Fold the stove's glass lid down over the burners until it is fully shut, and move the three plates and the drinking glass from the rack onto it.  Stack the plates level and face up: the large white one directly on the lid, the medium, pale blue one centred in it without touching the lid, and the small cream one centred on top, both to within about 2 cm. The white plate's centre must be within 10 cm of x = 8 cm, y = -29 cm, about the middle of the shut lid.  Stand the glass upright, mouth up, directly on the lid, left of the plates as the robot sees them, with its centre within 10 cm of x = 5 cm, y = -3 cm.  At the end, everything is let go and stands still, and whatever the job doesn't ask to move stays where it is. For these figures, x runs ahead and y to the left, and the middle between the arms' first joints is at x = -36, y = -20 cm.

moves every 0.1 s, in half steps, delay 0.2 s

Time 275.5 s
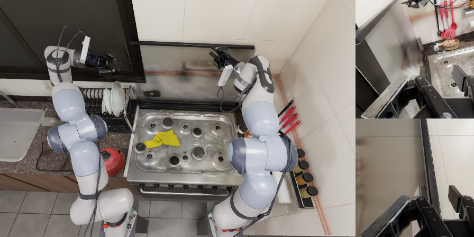C559 R548671466431493572505400495037e573651305 L425686445597525503497524403045e402675335

R499492514
R500492520
R502496524
R502500524
R502502522
R502502520
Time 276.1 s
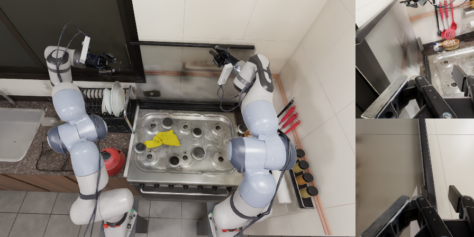C559 R548669468431492572504400493037e572651306 L425686445597525503497524403045e402675335

R501500518
R501498516
R501498516494500502500
R501498514494500502500
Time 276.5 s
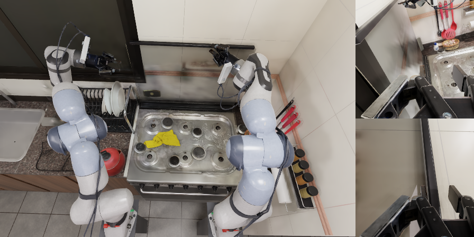C559 R548670470431492572503400493037e572652309 L425686445597525503497524403045e402675335

R501498516494500502500
R501500516494500502500
R501502516494500502500
R501502514494500502492
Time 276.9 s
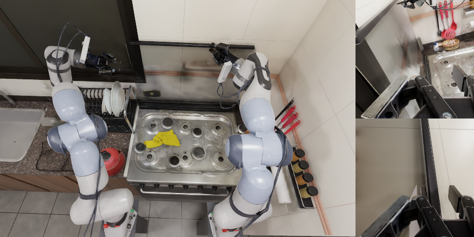C559 R548669472431492572503400492037e572653310 L425686445597525503497524403045e402675335

R501502516494500502492
R501502516494502502488
R501498518494502502495
R501498518494502502491
